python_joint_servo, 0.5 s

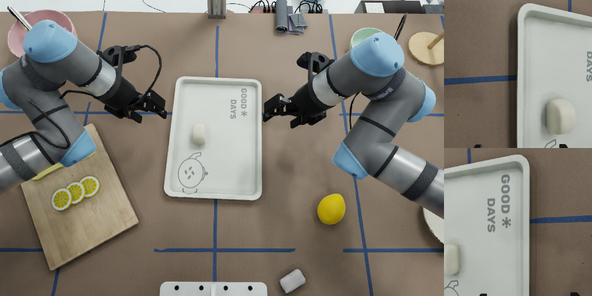R joints 45 -61 86 -53 129 73, 518 -170 109, 1 41 -91, -4 -91 -41, 84. L joints -46 -123 -80 -129 -133 -68, 532 163 106, -3 -41 -91, -4 -91 41, 78. Camera 194 -16 794, 34 -1 -94, 0 -100 1
right.servo_j([0.779, -1.064, 1.496, -0.919, 2.247, 1.267])
right.gripper.move(0.084)
left.servo_j([-0.798, -2.154, -1.401, -2.255, -2.315, -1.185])
left.gripper.move(0.078)

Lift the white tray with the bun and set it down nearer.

right.servo_j([0.798, -1.080, 1.536, -0.951, 2.263, 1.256])
right.gripper.move(0.088)
left.servo_j([-0.816, -2.136, -1.447, -2.223, -2.323, -1.173])
left.gripper.move(0.088)
